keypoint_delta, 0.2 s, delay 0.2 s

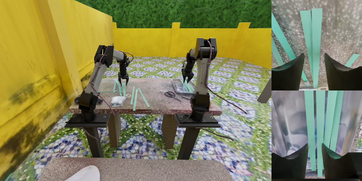R 449 414 931, 4 95 31, 99 0 -12, 28. L -109 448 941, -2 99 17, 99 0 12, 42. Camera 469, 0 48 88, 100 0 0

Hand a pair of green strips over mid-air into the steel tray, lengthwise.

R500500500496500500504500499 L498510497502501496494500493
